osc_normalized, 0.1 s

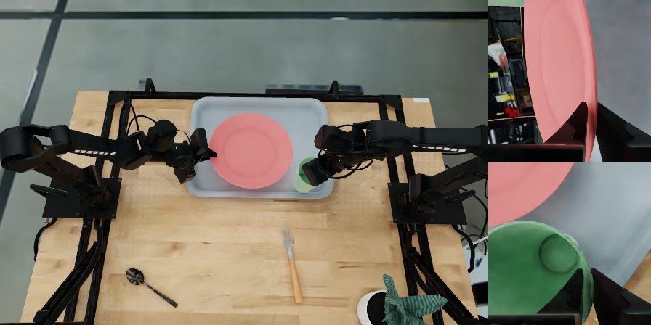R 66 -182 150, 17 29 -94, 54 -83 -16, 5. L 118 125 105, 18 -85 -49, -12 48 -87, 4. Camera -318 30 1043, 40 0 -92, 2 -100 0

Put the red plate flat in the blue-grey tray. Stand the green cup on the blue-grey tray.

[0.038, 0.005, -0.034, -0.027, 0.010, -0.070, 1.00, 0.029, -0.051, -0.018, 0.048, 0.012, 0.093, 1.00]
